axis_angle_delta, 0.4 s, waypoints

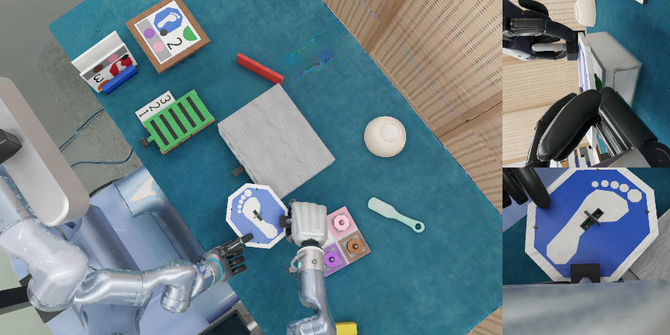R 408 -169 135, -41 34 -84, 67 74 -2, 27, tips -21 90 118, -41 111 145, -39 76 93, -50 75 74, -64 75 60. L 310 -141 137, 94 27 -21, -24 5 -97, 20, tips 10 96 118, 34 110 147, 30 71 85, 43 79 70, 57 75 56. Camera 304 -154 1217, 10 14 -99, 82 -58 0

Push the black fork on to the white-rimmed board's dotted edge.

right position: 1.5 -0.2 -0.2; rotation: 0.07 -0.29 -0.95 0.1; gripper: 0.9; thumb: 0.0 0.0 0.1; index: 0.0 0.0 0.0; middle: 0.0 0.0 0.0
left position: -1.8 0.2 0.2; rotation: -0.40 0.89 0.24 0.3; gripper: 2.8; thumb: 0.0 0.0 0.0; index: 0.0 -0.1 0.0
